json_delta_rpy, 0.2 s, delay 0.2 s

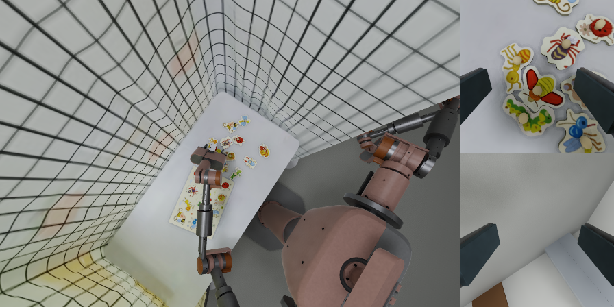R -172 -598 -67, -58 -34 -74, -15 -85 51, 78. L 559 -107 53, 15 -49 -86, -95 -31 0, 78. Camera 398 -6 1213, 7 -11 -99, -83 -57 0

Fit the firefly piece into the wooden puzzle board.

{"right": {"position": {"x": 0.8, "y": 0.7, "z": -0.8}, "rotation": {"roll": 0.2, "pitch": -0.2, "yaw": 0.1}}, "left": {"position": {"x": -0.1, "y": 0.8, "z": -3.9}}}
